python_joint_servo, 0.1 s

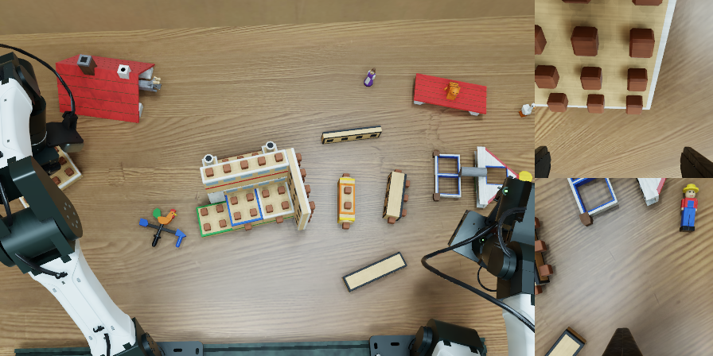R joints -15 49 47 -62 5 13, 187 -317 172, 36 -21 -91, -50 -87 0, 0. L joints 24 131 111 -76 -27 74, 355 485 89, -26 37 -89, -79 -61 -2, 65. Camera 34 36 906, 34 -1 -94, -3 -100 0
right.servo_j([-0.260, 0.862, 0.813, -1.091, 0.087, 0.233])
right.gripper.move(0.000)
left.servo_j([0.411, 2.280, 1.933, -1.333, -0.464, 1.296])
left.gripper.move(0.065)

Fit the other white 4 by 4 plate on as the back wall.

right.servo_j([-0.252, 0.868, 0.823, -1.096, 0.092, 0.229])
left.servo_j([0.444, 2.314, 1.944, -1.308, -0.537, 1.324])
left.gripper.move(0.067)
